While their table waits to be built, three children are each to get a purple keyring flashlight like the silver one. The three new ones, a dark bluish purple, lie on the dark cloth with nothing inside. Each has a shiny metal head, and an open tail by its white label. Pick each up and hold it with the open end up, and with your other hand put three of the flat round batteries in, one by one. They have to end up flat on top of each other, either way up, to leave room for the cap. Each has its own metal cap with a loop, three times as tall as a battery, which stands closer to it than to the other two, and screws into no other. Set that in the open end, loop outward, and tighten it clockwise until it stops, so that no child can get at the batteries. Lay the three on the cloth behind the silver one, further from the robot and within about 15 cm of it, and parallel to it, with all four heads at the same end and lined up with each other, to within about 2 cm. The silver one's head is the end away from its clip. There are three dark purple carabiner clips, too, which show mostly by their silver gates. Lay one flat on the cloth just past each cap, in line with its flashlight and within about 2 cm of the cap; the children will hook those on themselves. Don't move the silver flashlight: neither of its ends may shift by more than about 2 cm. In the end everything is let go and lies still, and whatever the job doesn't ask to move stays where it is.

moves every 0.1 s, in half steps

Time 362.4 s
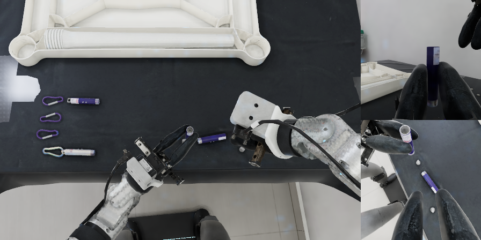C575 R527644285448582523540500592013e580600241 L509648287570465563567498425012e455651223

R530516499500508500500
R530518499498508500500
R530518499498508500500
R532520499496510502500
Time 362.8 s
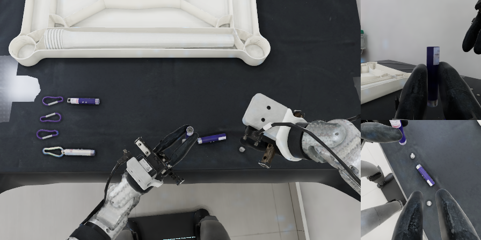C575 R533646285449582526545499589013e581598237 L509648287570465563567498425012e455651223

R524514498498508500500
R522514500498506502506
R524518498498508500506
R532524499496510500500
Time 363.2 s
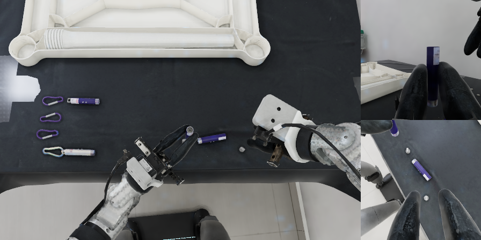C575 R537648285449582528548499588018e582596235 L509648287570465563567498425012e455651223

R534522499496510500500
R536522499498510500500
R536522499498510500500
R534524499498510500500
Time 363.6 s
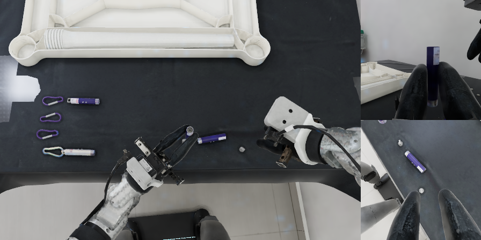C575 R542651286451581531552499585018e582595233 L509648287570465563567498425012e455651223

R534522499496510500500
R536524497496510500500
R536526497496510500500
R536526497498510500500
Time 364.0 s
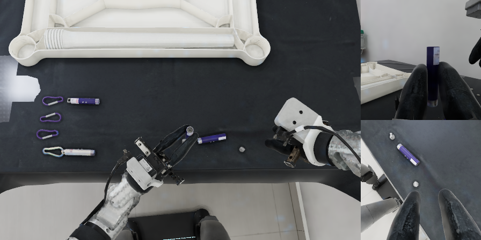C575 R547654286452581533556500583018e582594232 L509648287570465563567498425012e455651223

R534526497498510500500
R536526497498510498500
R536526497496510498500
R538526498496512498500
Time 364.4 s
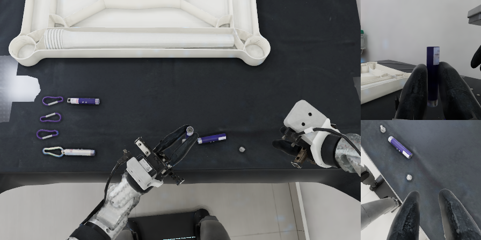C575 R552657287453581535560500580018e582595232 L509648287570465563567498425012e455651223

R536528497496512500500
R535530495496510500500
R535530495496510500500
R535530495496510500500
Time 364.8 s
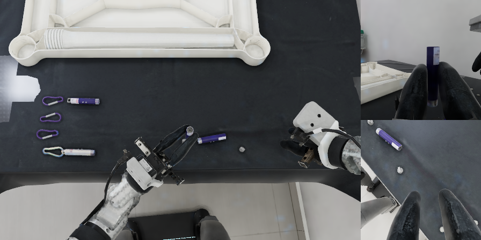C575 R556661287455581537564500577018e582596232 L509648287570465563567498425012e455651223

R535530495496510500500
R535530495496510500500
R535530493496510500500
R535530493496510498500
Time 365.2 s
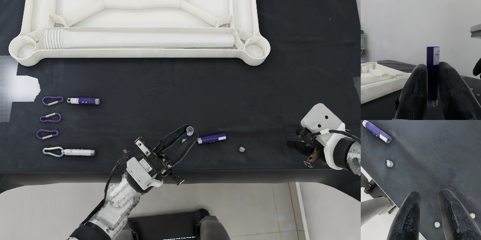C575 R561664288457581540567500574018e582598232 L509648287570465563567498425012e455651223

R535530493496510498500
R527522493496508498500
R529524493496508500500
R531526491496508500500
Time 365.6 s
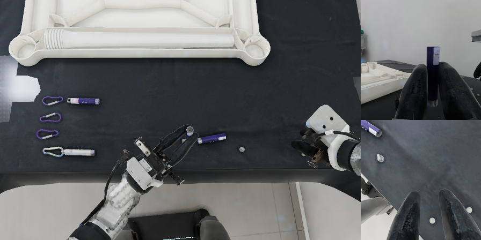C575 R564667288458581541570500572018e583600233 L509648287570465563567498425012e455651223

R535532491496510500500
R533530491496510498500
R531528491496508498500
R529526491496508498500
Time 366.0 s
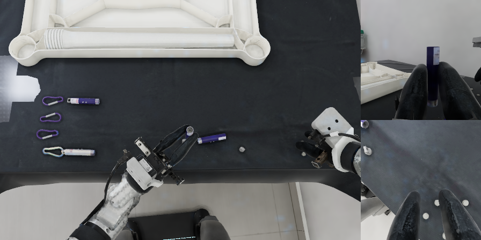C575 R568671289460581543572499569018e583602233 L509648287570465563567498425012e455651223

R527524491494508497500
R527522491494508499500
R525522490494506499500
R525520490496506498500
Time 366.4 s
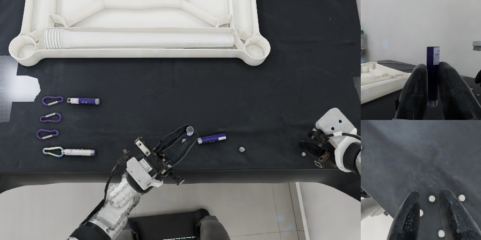C575 R571673289460581544574500567018e583604234 L509648287570465563567498425012e455651223

R519516488496504498500
R515518487496504498500
R511520489494504497500
R511522491494504497500
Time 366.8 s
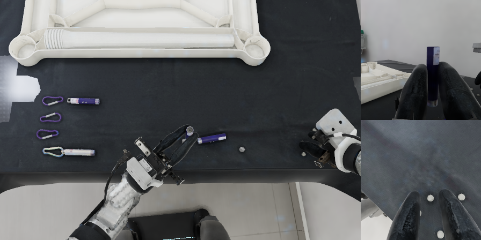C575 R571675289460580544574500567018e583606234 L509648287570465563567498425012e455651223

R511520491494504497500
R511518491496504498500
R511516491496504498500
R511516491
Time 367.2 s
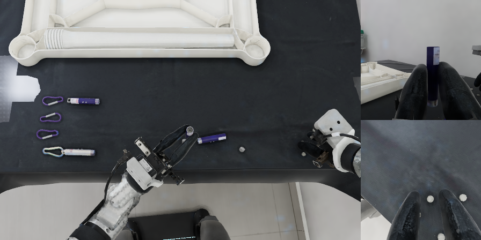C575 R571676290461581544575500566018e583607235 L509648287570465563567498425012e455651223

R511518491494502497500
R511516491
R511516491
R511514489496504498500
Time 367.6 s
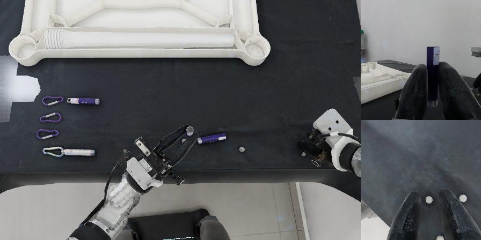C575 R572678290461581544575500566018e583608235 L509648287570465563567498425012e455651223

R511514489496504498500
R511514491
R509516489
R509516489494504499500
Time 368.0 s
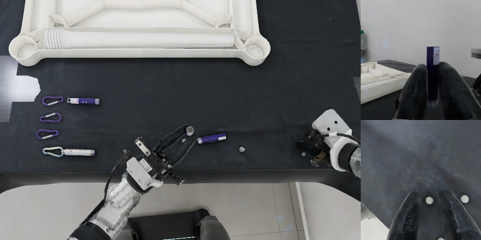C575 R571679290461581544575500566018e582609236 L509648287570465563567498425012e455651223

R511514491
R511514491
R511514489
R509512489
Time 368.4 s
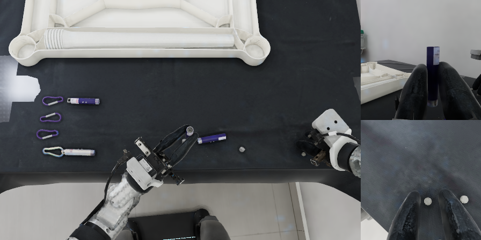C575 R572679291461581545576500565018e582610236 L509648287570465563567498425012e455651223

R509512489
R509510489
R509510489
R509508489
R509508489
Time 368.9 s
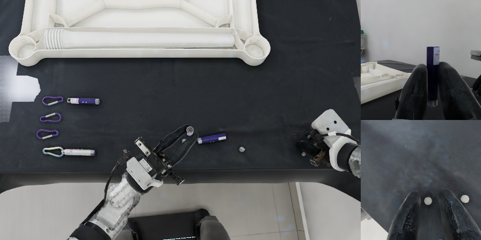C575 R572680290461581544576500565018e582610236 L509648287570465563567498425012e455651223

R509508489
R507506493
R505502494
hold
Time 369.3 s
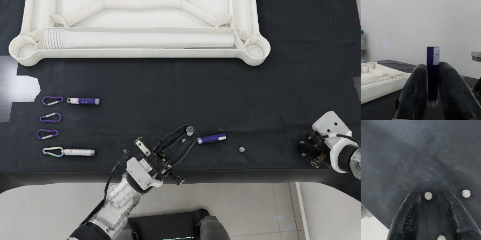C575 R573681289462582543576501565018e582611236 L509648287570465563567498425012e455651223

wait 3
R500504498
R502510498
R502512500
R500512502
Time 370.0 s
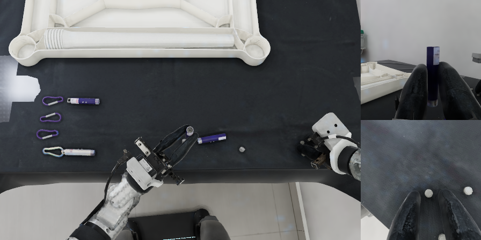C575 R573682289462582543576501565018e582611236 L509648287570465563567498425012e455651223

R500506500
R498504500
R498504498
R498504498
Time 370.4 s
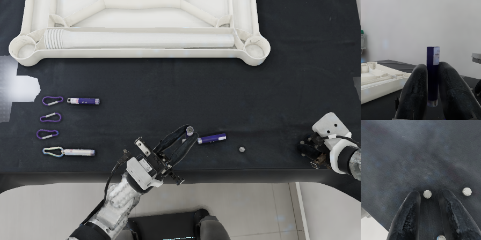C575 R573682289462582544576501565019e582612236 L509648287570465563567498425012e455651223

R498504498500498500488
R498504498500500500488
R498504498500500500493
R498504498
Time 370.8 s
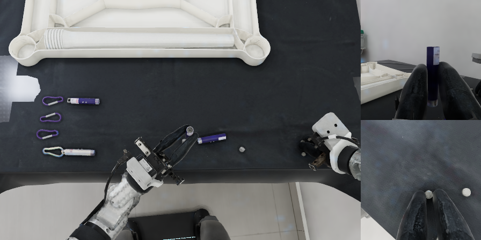C575 R573682289462581544576500565007e582612236 L509648287570465563567498425012e455651223

R498504498
R498504498
R498504498
R498504498
R498496498
R498492498
R500480498
R504468498
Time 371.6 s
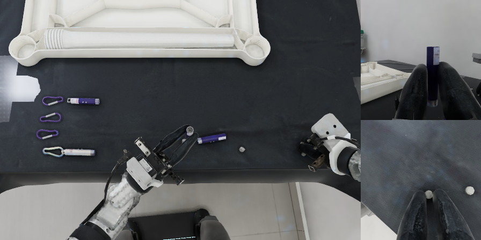C575 R573681288463582542576501565007e582610235 L509648287570465563567498425012e455651223

R502460504
R501464508
R499476512
R498480516
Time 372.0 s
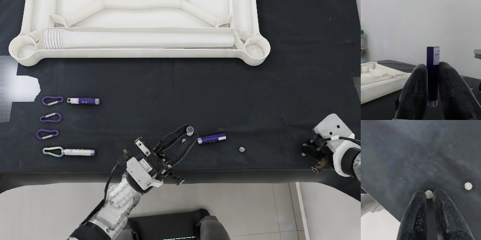C575 R573679287463583541576502565007e583607235 L509648287570465563567498425012e455651223

R501482514
R500482516
R502482516506500501500
R501488512
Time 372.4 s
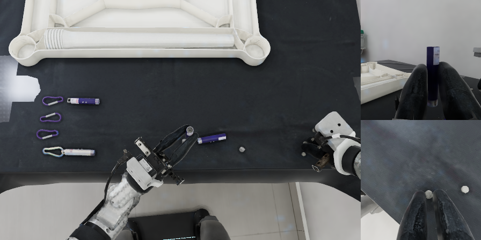C575 R573677288462582542576501565007e583607235 L509648287570465563567498425012e455651223

R503492508
R502496504
R502498504
R502498500
